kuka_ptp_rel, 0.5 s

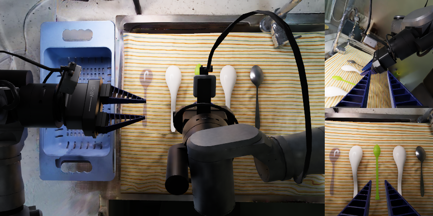R joints -67 -36 69 -126 -40 100 6, 333 -50 93, 46 0 -89, 1 -100 1, 28. L joints -17 27 8 -90 114 92 141, 319 79 213, -1 -100 0, -86 0 50, 36. Camera 296 2 870, 4 5 -100, 0 -100 -5

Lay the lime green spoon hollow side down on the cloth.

R: PTP_REL {A1 -7.26, A2 -2.31, A3 1.71, A4 -1.82, A5 -7.01, A6 -1.17, A7 4.42}
R: GRIP(29.0)
L: GRIP(37.5)
